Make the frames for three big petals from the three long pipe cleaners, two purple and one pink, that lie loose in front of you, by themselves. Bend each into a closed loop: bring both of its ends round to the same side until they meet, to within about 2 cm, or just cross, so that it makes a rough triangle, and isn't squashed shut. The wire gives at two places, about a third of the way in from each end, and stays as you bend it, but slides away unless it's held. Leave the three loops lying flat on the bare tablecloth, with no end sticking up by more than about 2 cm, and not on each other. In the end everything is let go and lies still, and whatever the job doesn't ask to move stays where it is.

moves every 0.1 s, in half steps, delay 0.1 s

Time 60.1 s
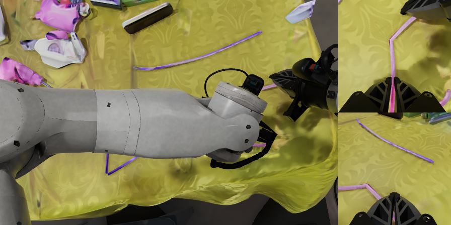C574 R530707316437567540554500584000e616617247 L512707296513597523587500451003e435611272

R509502475
R507502475
R507502470501498498500
R506502466
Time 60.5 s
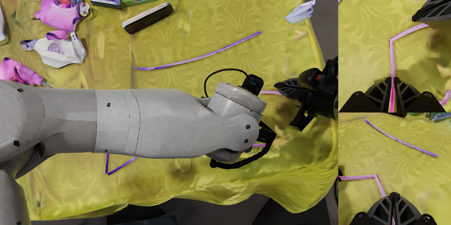C574 R531707311437567540553500585000e617615245 L512707296513597523587500451003e435611272

R505502474498498499500
R501502474
R500502470
R498502464
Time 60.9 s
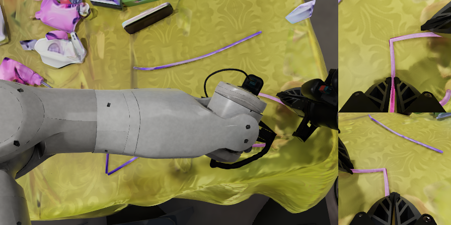C574 R532707306437567539552500585000e618613242 L512707296512597523587500451003e435611272

R499502473
R494502473
R489502471
R486502468
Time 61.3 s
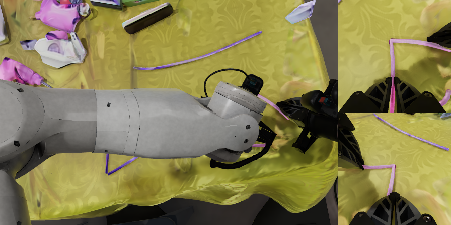C574 R531707301437567539552500585000e619612241 L512707296512597523587500452003e435611272

R490502474
R486502478
R480502480
R475502478
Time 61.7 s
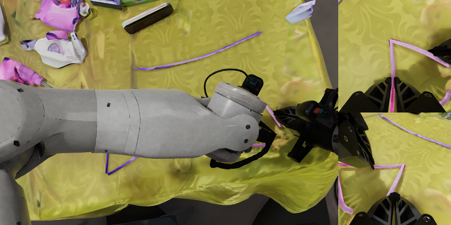C574 R528707297437567539553500585000e619612240 L512707296512597523587500452003e435611272

R476502481
R491496490
R505492498
R509492504
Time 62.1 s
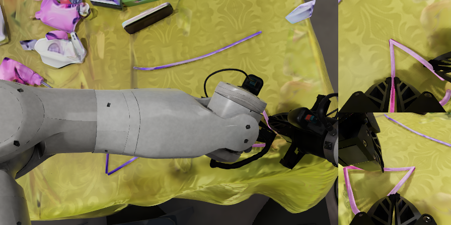C574 R526707294437568538552501586000e619613241 L512707296512597523587500452003e435611272

R504488506
R502482505
R500478504
R500480504
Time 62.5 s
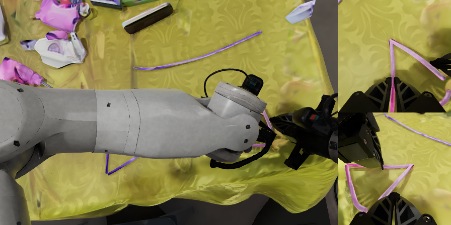C574 R528706294437568538552501585000e620611239 L512707296512597523587500452003e435611272

R500482504
R499482506
R498482505
R498484505
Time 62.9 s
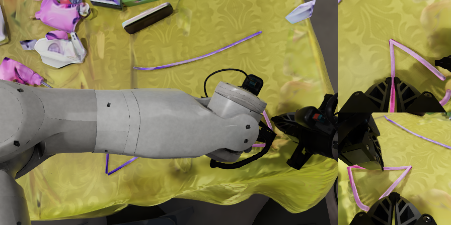C574 R528704294437568538552501585000e620610238 L512707296512597523587500452003e435611272

R499484506
R499486506
R498486505
R498486504
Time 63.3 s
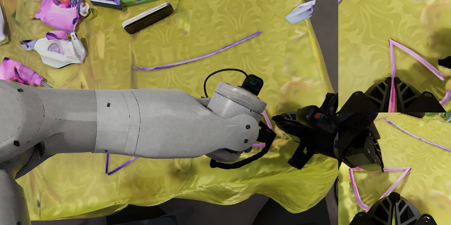C574 R529702294437568538552501585000e621609237 L512707296512597523587500452003e435611272

R498486505
R499488506
R498488505
R498486505
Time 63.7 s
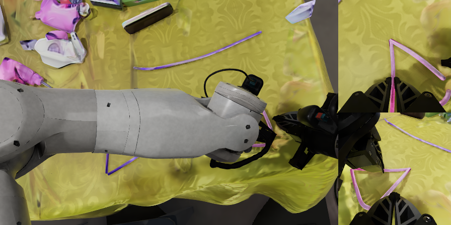C574 R529701294437568538552501585000e621608237 L512707296512597523587500452003e435611272

R498486505
R499486506
R500488504
R498488505
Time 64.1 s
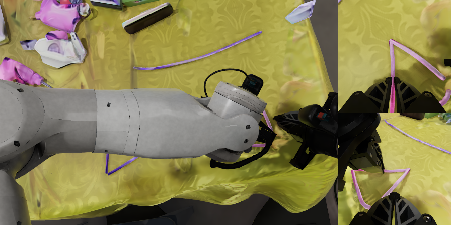C574 R529700294437568538552501585000e621607236 L512707296512597523587500452003e435611272

R498488505
R498490505
R498492505
R496492505
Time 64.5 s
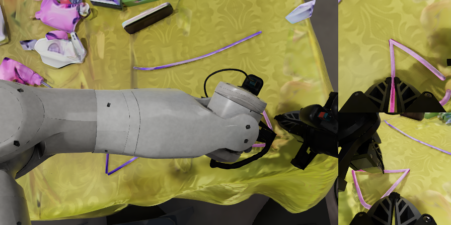C574 R529700294437568538552501585000e621607236 L512707296512597523587500452003e435611272

R498492505
R498494505
R498496504
hold
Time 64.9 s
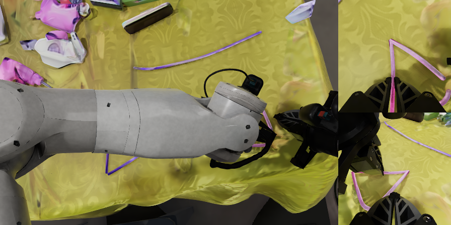C574 R529699294437567538552500585000e621607236 L512707296512597523587500452004e435611272

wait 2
R497500488500496500500
R495500476
R494502469500494500500
R495502467
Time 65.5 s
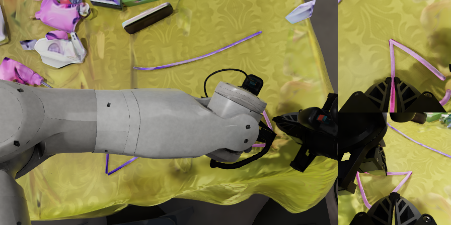C574 R528698291436567537550500587000e622606235 L512707296512597523587500452004e435611272

R492504468500494500500
R490504467498494499500
R490504467498494499500
R491504470500494500500
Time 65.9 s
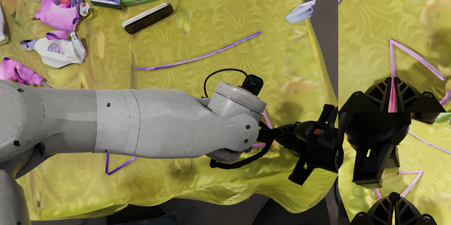C574 R526698286434567535546499589000e622606234 L512707296512597523587500452004e435611272

R489508471498494499500
R486510472498492499500
R484512471499490502500
R484512471499492502500
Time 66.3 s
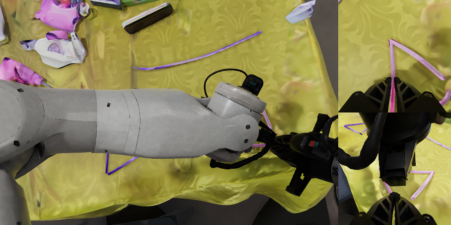C574 R523699281432567531541499591000e622607235 L512707296512597523587500452004e435611272

R489520480498494499500
R490526487
R493532490498496499500
R495530491
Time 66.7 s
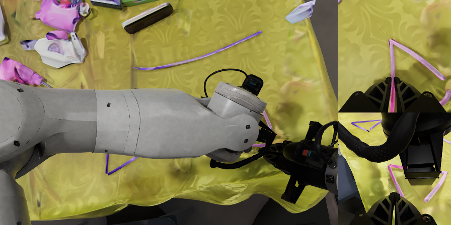C574 R521704278431567529538500592000e621609237 L512707296512597523587500452004e435611272

R499518506
R503508519
R503502523
R503502523
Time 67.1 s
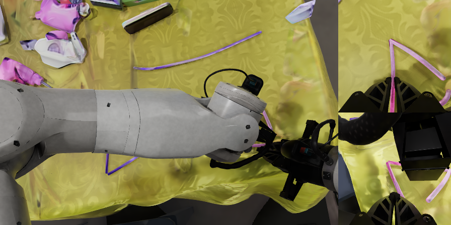C574 R521706281431567528538500593000e620611238 L512707296512597523587500452004e435611272

R501502522
R499502517
R500498500
R502496486
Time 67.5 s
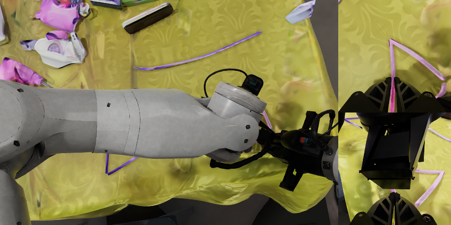C574 R521706284431567528538500593000e620611239 L512707296512597523587500452004e435611272

R503498484
R504474482
R504444480
R500458489
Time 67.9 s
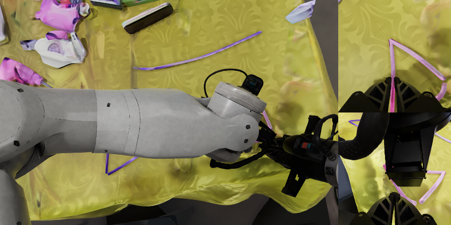C574 R522700280431567528538500592000e621609237 L512707296512597523587500452004e435611272

R497486497
hold
hold
L500500500500500500525
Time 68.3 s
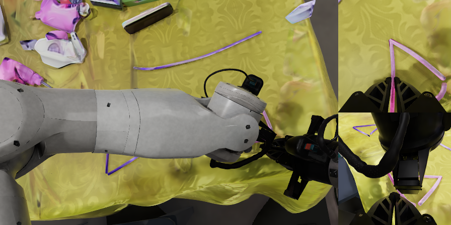C574 R522698280431567528538500593000e622606235 L512707296512597523587500452004e435611272

L500500500500500500525
L499500502500500500517
hold
hold
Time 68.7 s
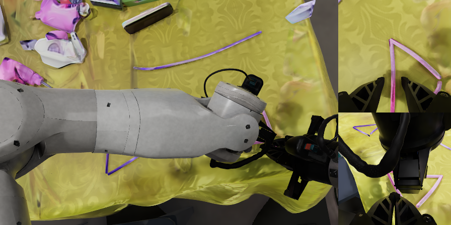C574 R522698280431567528538500593000e622606235 L512707296512597523588500452027e435610272

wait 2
R498500499 L500488500
R495498496 L500476500
R493496495 L504466502
R493498495 L504466502
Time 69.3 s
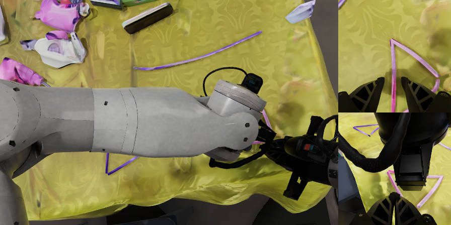C574 R521698279431567528538500593000e622606235 L511704296512597522588500452027e434609272

R497500497 L502480501
R487502499500506500500 L495490511501506498500
R476504500500514500500 L492494518500512500500
R467504496499514502500 L489494526502512501500
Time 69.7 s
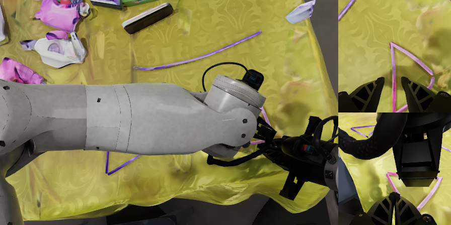C574 R519698280433567532543499590000e621608236 L511701298514597522585500448027e433607272

R469504497497514501500 L488496523500512500500
R470504500498514499500 L486498522500512500500
R469502501500512500500 L488498521502510501500
R469502501499512502500 L489498519502510501500
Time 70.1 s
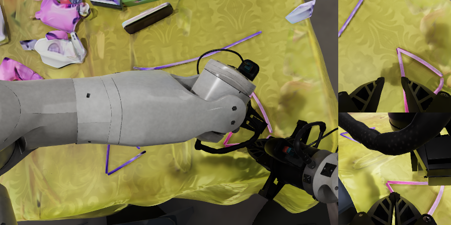C574 R513698281437567539552499585000e619614241 L509700302515597520580500440027e431605271

R471502502499514502500 L489496519500510500500
R471500502500512500500 L489496519500510500500
R472500505500510500500 L491498520502510501500
R470500509499512502500 L490498517502508501500
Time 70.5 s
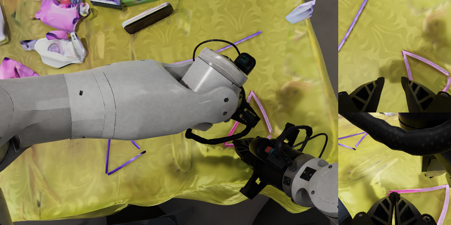C574 R508698282441567545560499580000e615620246 L507700305517597519575500434027e429604271

R472502509500512500500 L490498517500508500500
R472502509500510500500 L490498517500510500500
R474502510500510500500 L490498517502508501500
R475502513500512500500 L490498517502508501500
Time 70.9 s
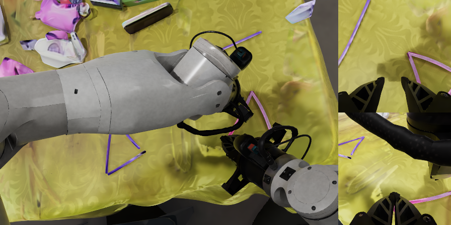C574 R502698285445567550567499574000e610627250 L505700308518597518571500429027e429603270

R473502512500512500500 L491498516500508500500e504478502
R475502513500510500500 L491498516500508500500e505474502
R474502515499510502500 L492496518503508499500
R476502515500510500500 L493498516502508501500
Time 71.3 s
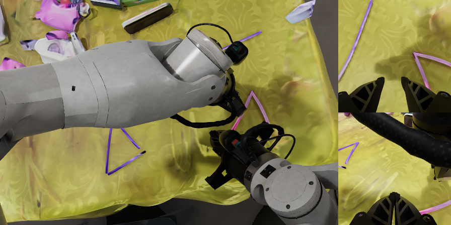C574 R497699288449567554573500569000e605634254 L504700311520597517566499425027e429600271

R476502515500510500500 L491498516502508501500
R476502515500510500500 L494498515502508501500e510476502
R477502518500510500500 L492500514500508500500e514472504
R477502518500510500500 L493496516502508501500
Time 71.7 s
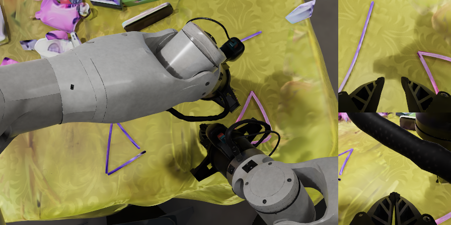C574 R492699291453567558577500563000e599639257 L502700313521597515561499421027e430598271

R477502518500510500500 L491498516502506501500
R477502516500510500500 L494498513500508500500
R479502519500510500500 L494498515500508500500
R479504519500508500500 L494498515502506501500e514480502
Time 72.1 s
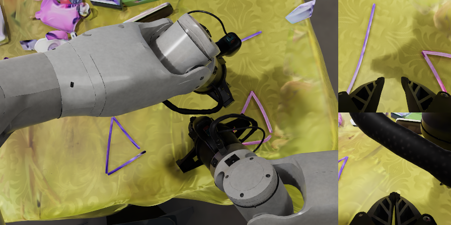C574 R488699295457567561582500558000e592643259 L500700316522597514557499418027e431595271

R479502519500508500500 L494500515502506501500e516478503
R480502520500510500500 L495498515502508501500
R480502522500510500500 L494498515502508501500
R480504522500510500500 L496498514500508500500
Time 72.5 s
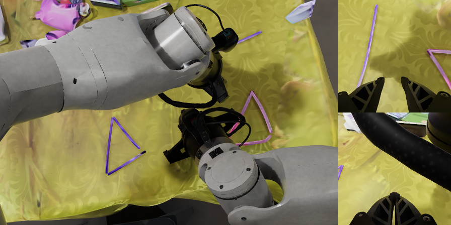C574 R483699299461567563585500552000e586647261 L499700318522597513553500415027e433593271

R480502522500510500500 L494498513500506500500
R481502522500510500500 L494498515502506501500
R481502522499510502500 L496498514503506499500
R481502522499508502500 L496500514503506499500e513488501
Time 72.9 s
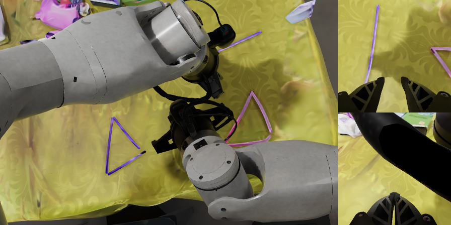C574 R479699303465567566588500547000e579650263 L498700320523597512549500413027e433592271

R482500525500508500500 L494500513500508500500e514486502
R484500526501510498500 L494498513500508500500
R482500525500510500500 L495498515502506501500
R482502525500508500500 L496500514502506501500
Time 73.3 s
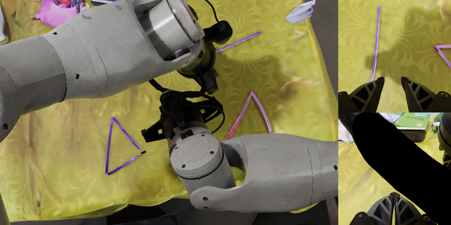C574 R476700308469567567591500541000e573652264 L496700322523597511545499411027e435591272

R484502526500510500500 L496498514502506501500
R484502526500510500500e469514495 L494500513502506501500
R484502526502508501500e469514495 L497500512501508498500
R487504525500508500500 L495500511501508498500
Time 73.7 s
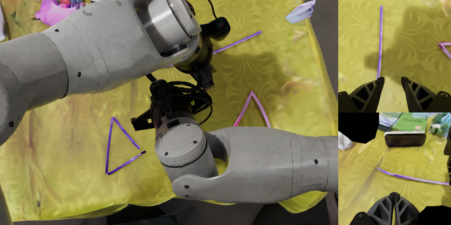C574 R472700313473567569593500536000e567653265 L495700324524597510540499408027e436591272

R485504524500510500500 L494500513502506501500
R484502526500510500500 L497502512502506501500
R486502527500508500500 L497502512500506500500
R488502527500508500500 L496504509500506500500
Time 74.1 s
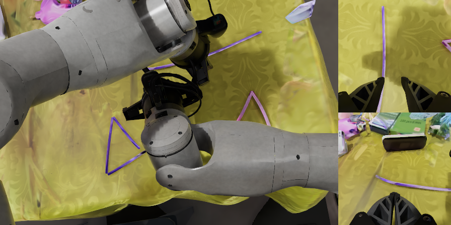C574 R469700318477567571595500531000e562654265 L494700326524597509536500407027e437591272

R489504526500508500500 L498502510500506500500
R493502516 L498502505
R494504515500506500500 L499504508502504501500
R493506516e480508491 L499506506
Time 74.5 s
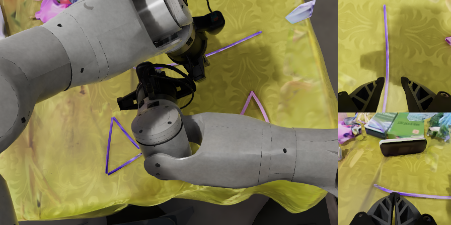C574 R468701322480567571596500527000e557654266 L493701328524597508533500406027e438592273

R492504518500506500500e480508491 L500506504500504500500
R494508515500506500500 L498504505500506500500
R493506512 L498504505
R496506514500504500500 L499504506
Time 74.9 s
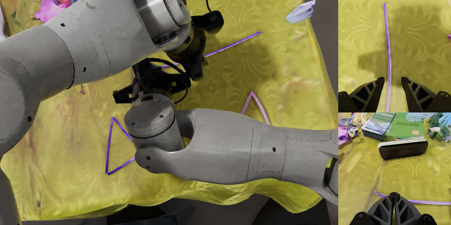C574 R466702325482567572597500524000e554655265 L492702329524597508531500405027e439593273

R496502514 L501504503501504498500
R496504509 L501506503
R498508505500502500500 L499508502
R498508504 L499510502
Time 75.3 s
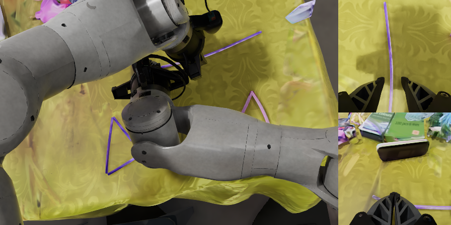C574 R466704327484568572597500522000e552655265 L492703330525596508530500405027e439594273

R497508503 L502508501
R497508503502502501500 L502508501
R497508501e491510490 L502506501
R498508499 L503506499
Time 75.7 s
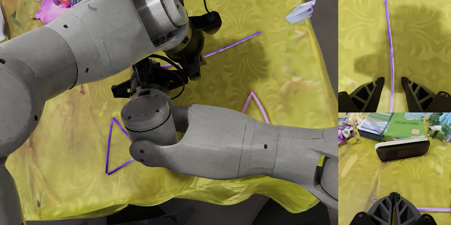C574 R465705327484567573598500521000e551655265 L492704330525596508530500405027e439595273

R500508500 L503506499
R499506502 L502506501
R497506501 L501504503
R497506501 L502504501500502500500
